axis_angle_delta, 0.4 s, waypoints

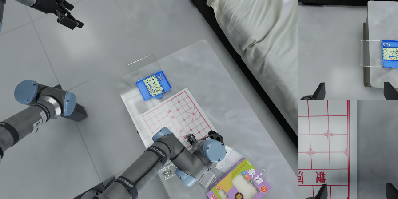R 586 -296 43, 1 0 -100, 5 -100 0, 88. L 370 371 423, 48 1 -88, 3 -100 1, 88. Camera 393 -162 984, 11 21 -97, 88 -47 0

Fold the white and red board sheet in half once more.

right position: 0.2 0.0 -1.7; rotation: 0.28 0.96 -0.05 1.0
